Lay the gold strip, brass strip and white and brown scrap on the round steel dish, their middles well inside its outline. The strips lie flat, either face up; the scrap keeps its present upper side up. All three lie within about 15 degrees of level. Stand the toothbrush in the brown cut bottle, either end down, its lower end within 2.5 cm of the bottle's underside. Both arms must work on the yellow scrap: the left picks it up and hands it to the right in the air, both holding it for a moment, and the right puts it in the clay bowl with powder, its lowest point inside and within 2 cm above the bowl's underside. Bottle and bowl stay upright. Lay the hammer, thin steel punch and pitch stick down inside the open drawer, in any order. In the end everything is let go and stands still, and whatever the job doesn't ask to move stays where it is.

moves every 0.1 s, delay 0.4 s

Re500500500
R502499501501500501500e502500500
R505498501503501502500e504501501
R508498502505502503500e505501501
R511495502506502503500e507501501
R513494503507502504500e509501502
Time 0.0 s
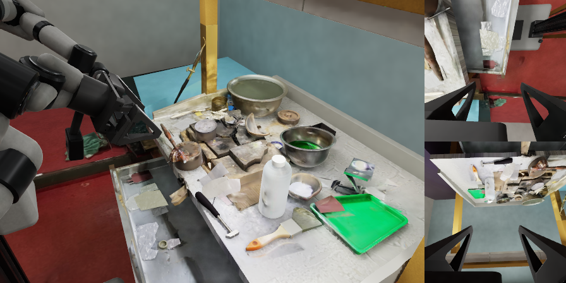C534 R473573375568562539453496588090e408588298 L424639470501600500411501454089e351552495

R516493503509503504500e511501502
R518493504510504504500e512502502
R521492504510504506500e514501503
R522491505511504507500e515500503
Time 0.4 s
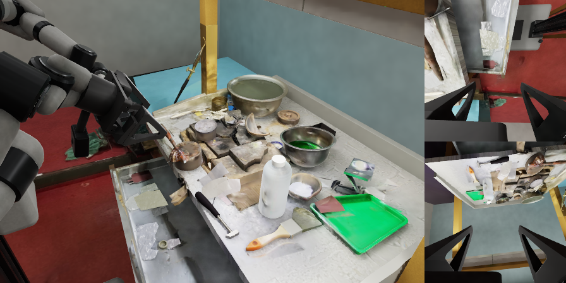C534 R476573376565563543456486589090e410589299 L424639470501600500411501454089e351552495

R523491505512505507500e516500504
R524493507511505507500e516500504
R526493507512505509500e518499505
R527493508512506510500e519499505
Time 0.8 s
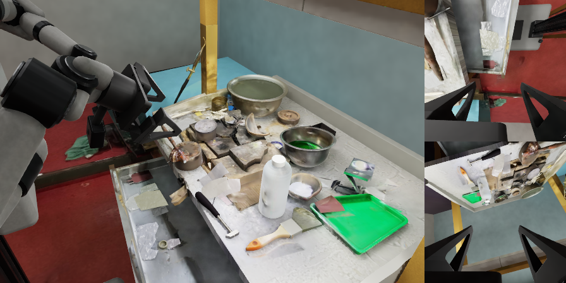C534 R484571378561563548463469587090e415589300 L424639470501600500411501454089e351552495

R528494509512506510500e519498506
R528495510511506510500e519497506
R528497510511506511500e519497507
R527499513510506512500e520496507
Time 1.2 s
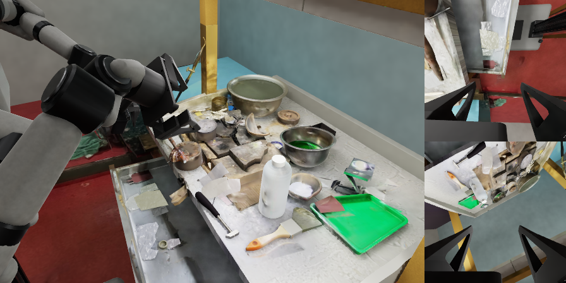C534 R492570382556563554473452584090e421589301 L424639470501600500411501454089e351552495

R526501514510507513500e520494508
R524502516509507513500e519493508
R523505517507506513500e520492509
R522507518506506514500e520491510
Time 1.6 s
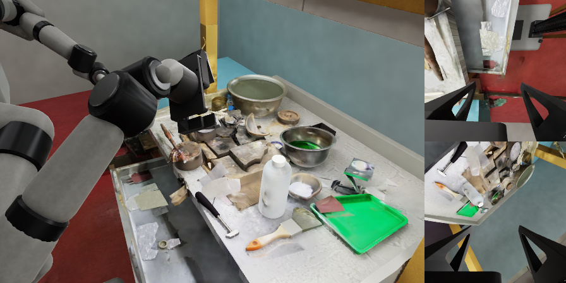C534 R504572388548564560492435576090e430587304 L424639470501600500411501454089e351552495

R519509519505506514500e519489510
R516511520503506513500e518488510
R513514520501507513500e517487510
R511515520500507513500e516487510
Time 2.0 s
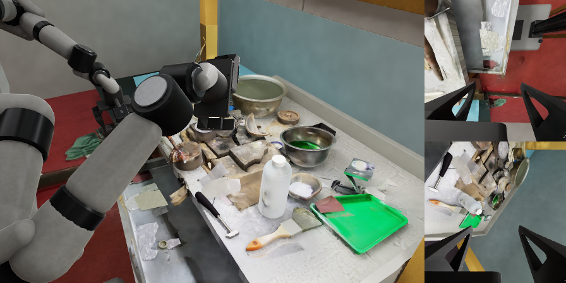C534 R512576394540567563512429569090e437585307 L424639470501600500411501454089e351552495

R508517519499506513500e515486510
R505519517498506513500e513485510
R502521515496507512500e511485509
R499523513495507511500e510484509
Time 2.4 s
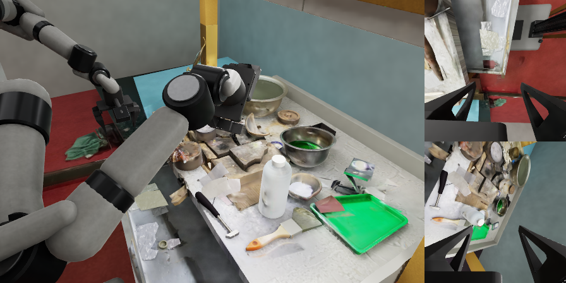C534 R517584402530573561534432565090e443580311 L424639470501600500411501454089e351552495

R496524511494507510500e509484509
R494524508492507510500e508484509
R493524505491506509500e507483509
R492523501491506507500e505483508
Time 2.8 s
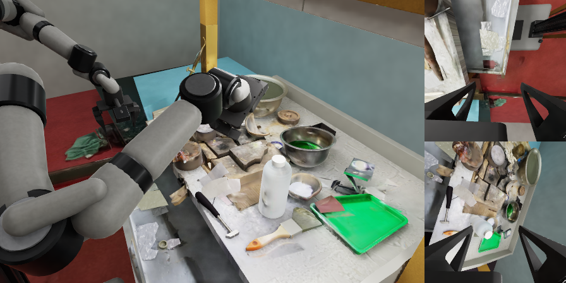C534 R517596410518582555555446563090e449574315 L424639470501600500411501454089e351552495

R490523497490507506500e504484506
R489524494490507506500e503485506
R490523491490506505500e502485506
R491521488489506504500e501485506
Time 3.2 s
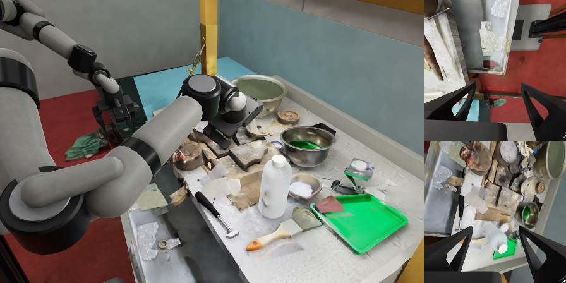C534 R513608412510589544567461563090e451569318 L424639470501600500411501454089e351552495

R490518487489506503500e501486505
R490516486490505502500e500487505
R491516484490505502500e499487504
R492515483491505501500e499488504
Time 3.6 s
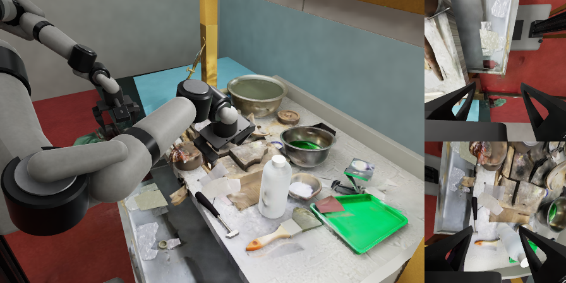C534 R506621408503596527577480561090e452562320 L424639470501600500411501454089e351552495

R494511484492504500500e499490503
R495509485492503500500e499491503
R497508484493504500500e499492503
R497506487494503500500e499493502
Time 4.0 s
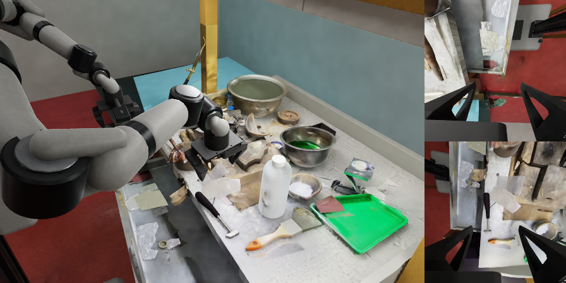C534 R501628402500599515582491557090e452558322 L424639470501600500411501454089e351552495

R497504491495502499500e499495502
R499503493496501499500e500496502
R500501497e500498501
Re500499501
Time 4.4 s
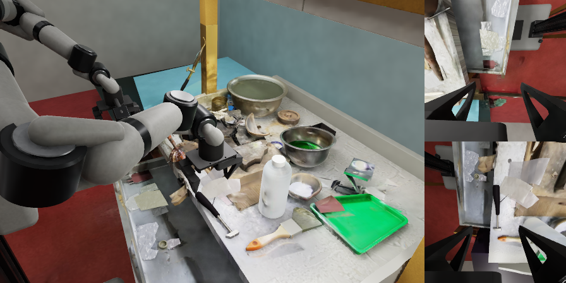C534 R498632395499600505585499553090e451555323 L424639470501600500411501454089e351552495

hold
hold
hold
hold
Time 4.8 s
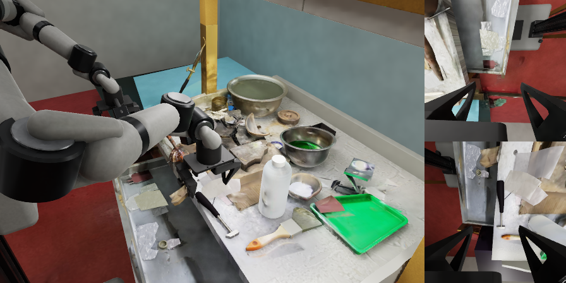C534 R497634393499600501586501552090e451553323 L424639470501600500411501454089e351552495

hold
hold
hold
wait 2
R503513501500500500460
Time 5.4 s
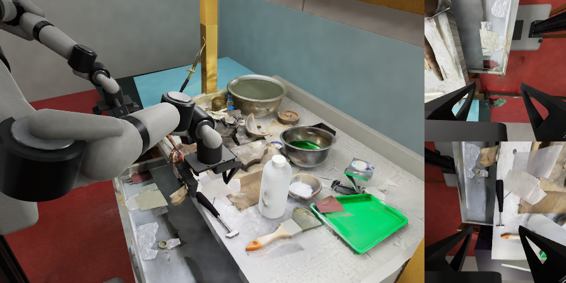C534 R498633393499600500586500552090e451554323 L424639470501600500411501454089e351552495

R506527502500499500460
R505537503500498500462
R503537505501497501483
R503530505
R504521504
R503517504501499499500
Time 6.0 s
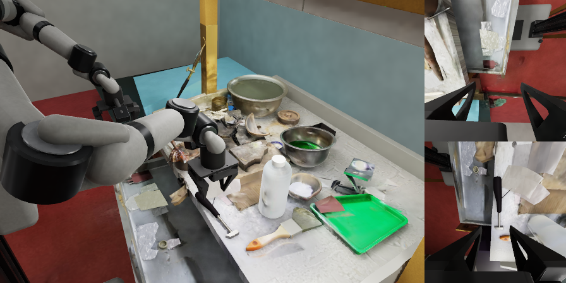C534 R500639393500600499585500552047e452556325 L424639470501600500411501454089e351552495

R503514504
R502512503
R502510502
R502509503
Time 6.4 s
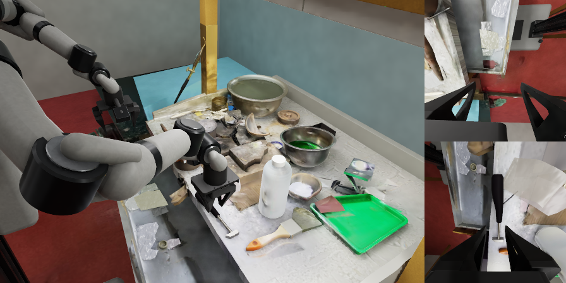C534 R501650393498600499584502554036e454563327 L424639470501600500411501454089e351552495

R502508503
R502505503
R502505502
R502506502
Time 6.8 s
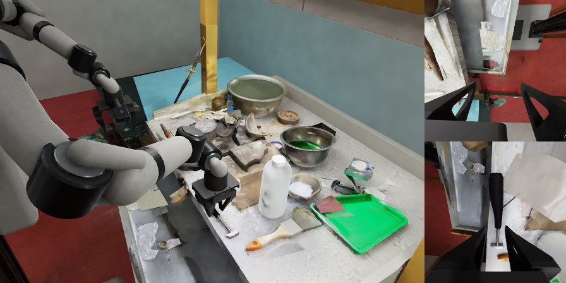C534 R501655394499600499584502554036e455566329 L424639470501600500411501454089e351552495

R501506502
R501503502
R502501502
R502500502
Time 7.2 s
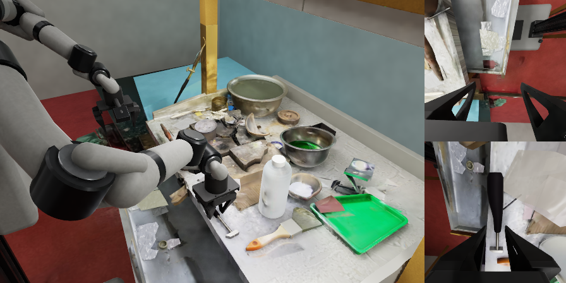C534 R501658394498600499584502554036e455568329 L424639470501600500411501454089e351552495

R502500501
R502500502
R501500502
hold
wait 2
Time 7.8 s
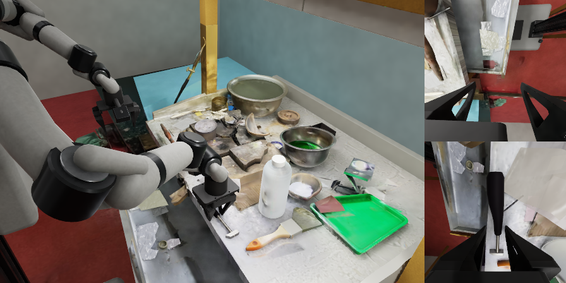C534 R501659394499600499584502555036e455568329 L424639470501600500411501454089e351552495

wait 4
R501500500500500500465
R500500500500500500465
R500500500500499500480
R500500499500500500486
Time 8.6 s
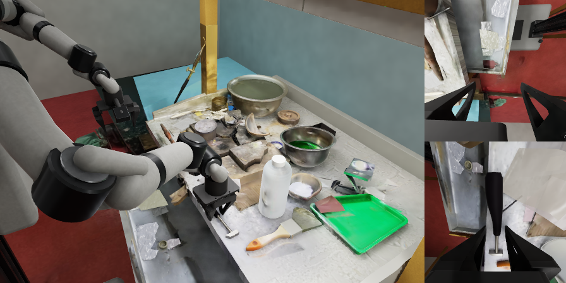C534 R502659394499600500584501555036e455569329 L424639470501600500411501454089e351552495

R500500500500500500486
R500500500500500500486
hold
hold
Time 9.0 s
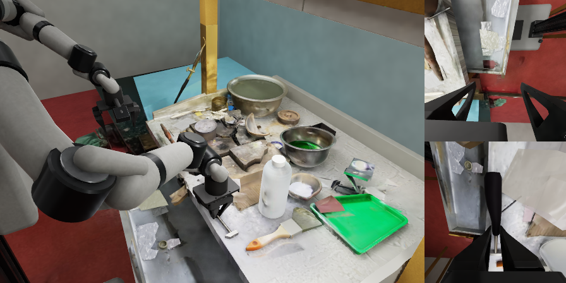C534 R502659394499600500584501555016e455568329 L424639470501600500411501454089e351552495

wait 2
R500497500
R500494500
R499488499
R498483498
R492475491
R484472484
R479478476499503501490
R475488471498504501490
R473493470499503501490
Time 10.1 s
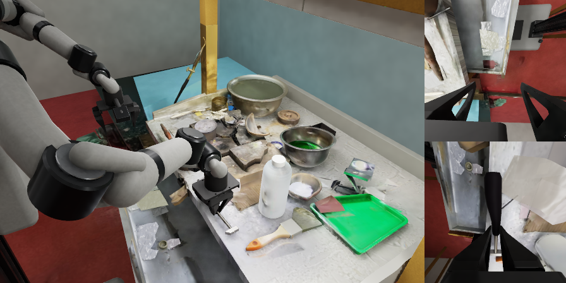C534 R501653395500600501583499555016e454564327 L424639470501600500411501454089e351552495

R483495481
R485496482499503500490
R478498479
R469500473500503501490
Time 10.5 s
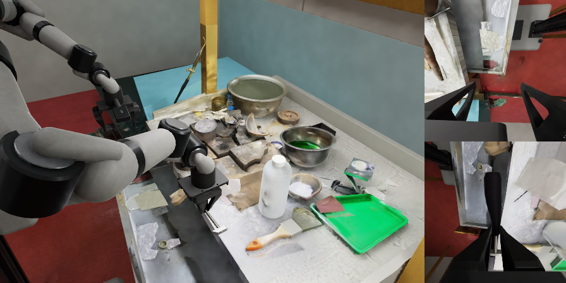C534 R491646385499600500585501553016e449556320 L424639470501600500411501454089e351552495

R483500479500503500490
R485507482500503501490
R479516482500503501490
R471521477499503502490
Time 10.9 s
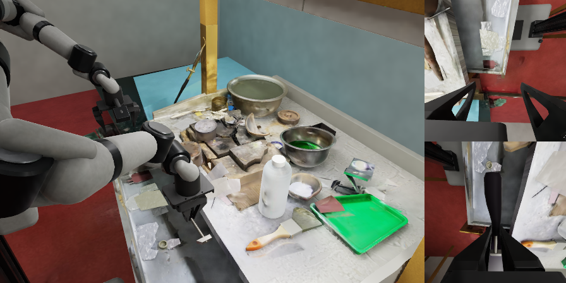C534 R483645378500600500586500551016e443550315 L424639470501600500411501454089e351552495

R477528482499503502490
R488532489500503501490
R491536492500503501490
R491525495
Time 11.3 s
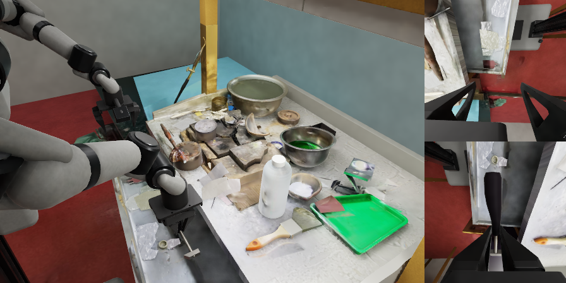C534 R478649372501600500588499548016e440548312 L424639470501600500411501454089e351552495

R493525499
R499531500500501499490
R496539499499503500490
R495525501e508516508
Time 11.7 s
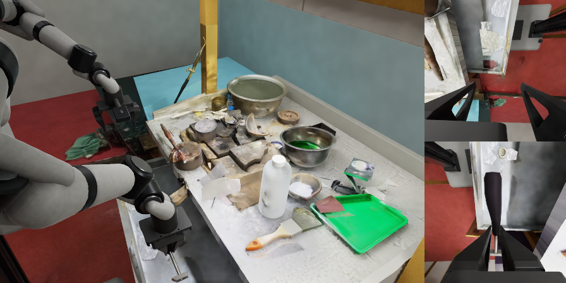C534 R472662366498600500590501544016e440553312 L424639470501600500411501454089e351552495

R499523503e507515508
R502528503
R498537502
R494525503
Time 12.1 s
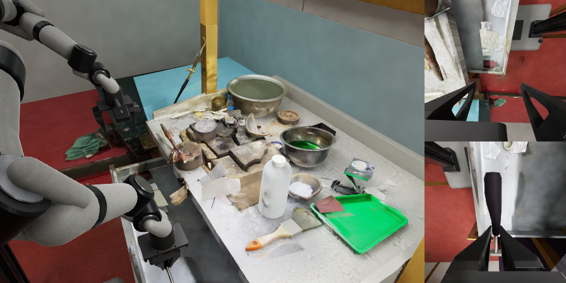C534 R471673366499600499591501542016e443560313 L424639470501600500411501454089e351552495

R498524504
R503529503
R501533502
R494525502
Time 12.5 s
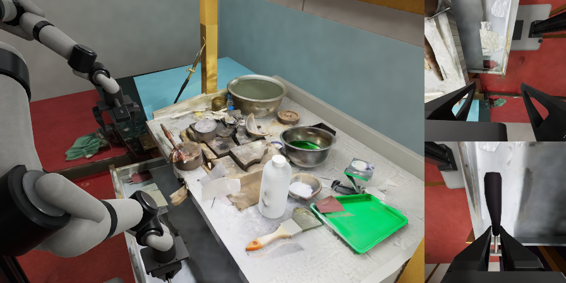C534 R471684365499600498591502541016e446568316 L424639470501600500411501454089e351552495

R498519504
R502516504
R503515503
R500513503
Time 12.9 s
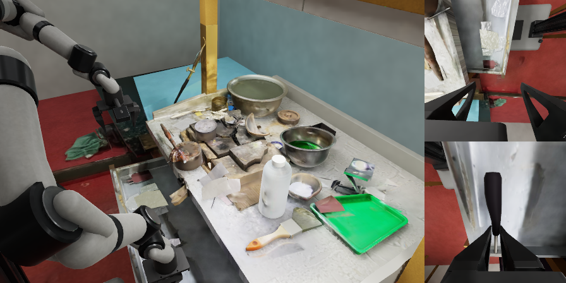C534 R470696365498600498591502541016e446577319 L424639470501600500411501454089e351552495

R499511503
R501508503
R502507503
R501507502
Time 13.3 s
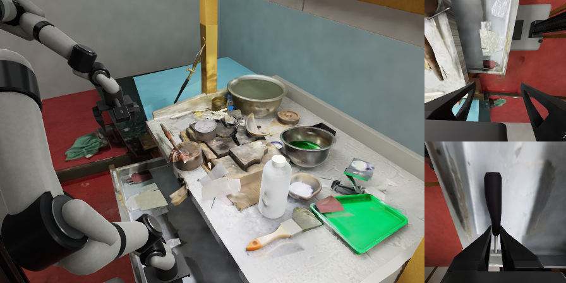C534 R471702365499600499591501541016e446582321 L424639470501600500411501454089e351552495

R501508502
R501507502
R501504502
R501501503
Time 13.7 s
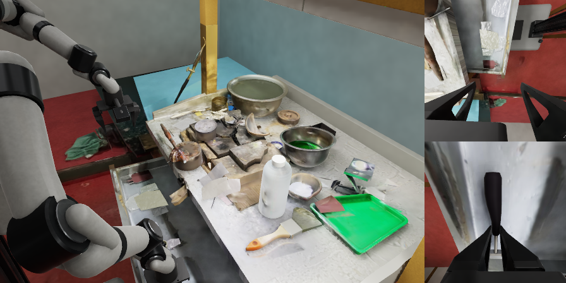C534 R471705366499600499591501541016e446584322 L424639470501600500411501454089e351552495

R502500503
R502500502
R502500502
R502500502
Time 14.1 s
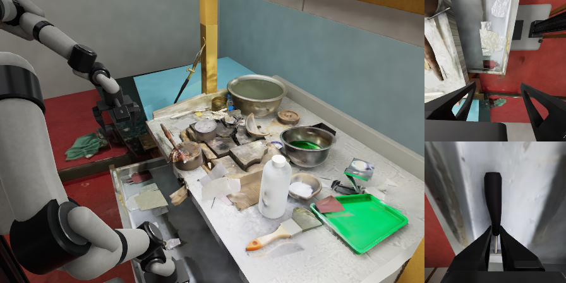C534 R471707366499600499591502541016e446586322 L424639470501600500411501454089e351552495

hold
hold
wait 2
R500500500500501500520
R500500500500501500520
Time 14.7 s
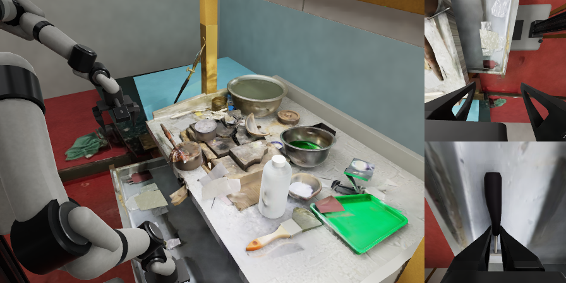C534 R471707366499600499591501542016e446586322 L424639470501600500411501454089e351552495

R499500500500500500517
hold
R498500499
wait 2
R499497499
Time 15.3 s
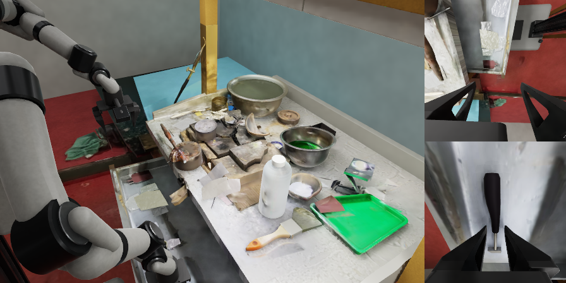C534 R471707366500600499591501541034e446586322 L424639470501600500411501454089e351552495

R500493499
R501487500
R501483498
R502472497
R501464498
R502452499
R502445500
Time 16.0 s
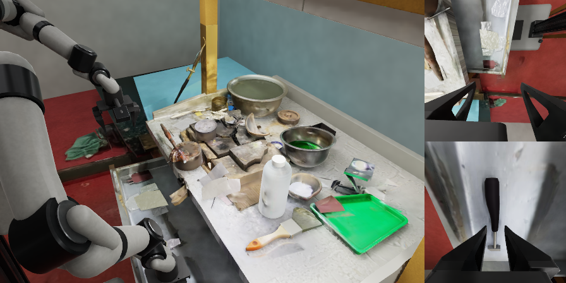C534 R472703368501600500591499542034e446582321 L424639470501600500411501454089e351552495

R502441502
R501442502
R499442504
R498443506499500501500
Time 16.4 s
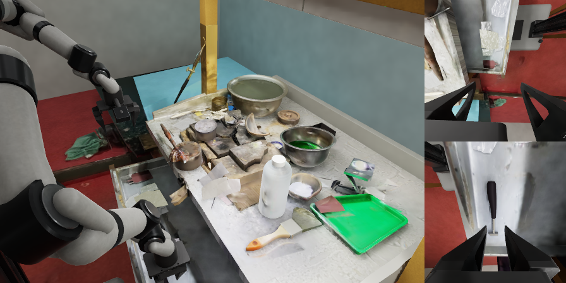C534 R472688369500600501591499542034e446573318 L424639470501600500411501454089e351552495

R498446515
R497449521
R496458535
R497465544
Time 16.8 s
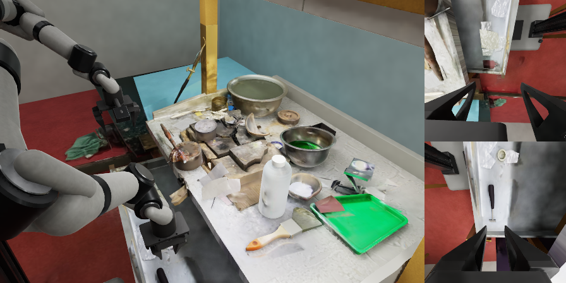C534 R472662373500600501590499543034e444556315 L424639470501600500411501454089e351552495

R498476549
R495484545502497501500e520503527
R495489539e518502528
R500491523
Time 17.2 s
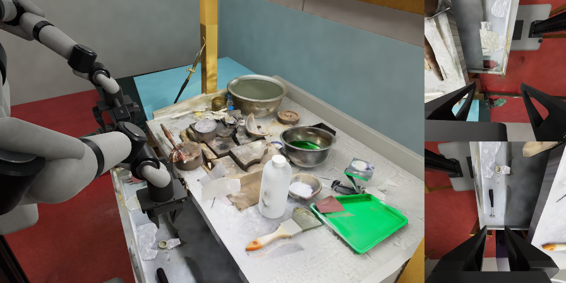C534 R472645383500600498591500541034e445551317 L424639470501600500411501454089e351552495

R499492525
R499492529
R498489539
R496492527
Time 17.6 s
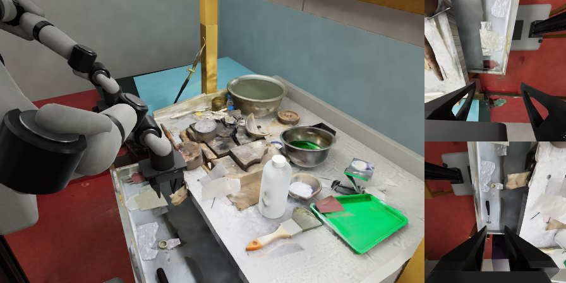C534 R470640398500600500590500543034e451553326 L424639470501600500411501454089e351552495

R497493524
R498492528
R498488539
R496490527
